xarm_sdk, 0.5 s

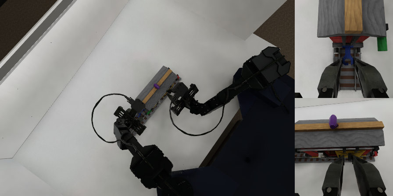R 261 -32 101, 77 -4 -64, -6 -100 -2, 17. L 327 134 59, -2 -50 -87, -100 4 0, 27. Camera 177 251 1280, 13 -17 -98, -80 -60 0
right.set_servo_cartesian([260.9, -32.0, 101.4, -178.6, -50.2, -4.6])
right.set_gripper_position(211)
left.set_servo_cartesian([327.4, 133.6, 59.5, -180.0, -29.9, -92.4])
left.set_gripper_position(331)

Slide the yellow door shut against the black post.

right.set_servo_cartesian([259.5, -15.2, 100.4, -179.4, -50.2, -3.0])
right.set_gripper_position(199)
left.set_servo_cartesian([327.4, 133.6, 59.5, -180.0, -29.9, -92.5])
left.set_gripper_position(0)
